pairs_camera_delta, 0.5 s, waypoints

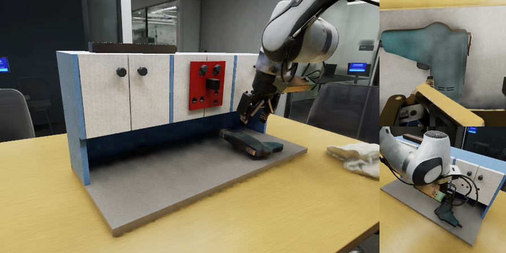R 195 -7 768, -18 87 46, -82 12 -56, 87. Camera 360, 3 -95 -31

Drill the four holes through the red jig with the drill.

position x=+8 y=+17 z=+23 rotation rx=-1.9 ry=+0.3 rz=-1.4 grip=+1
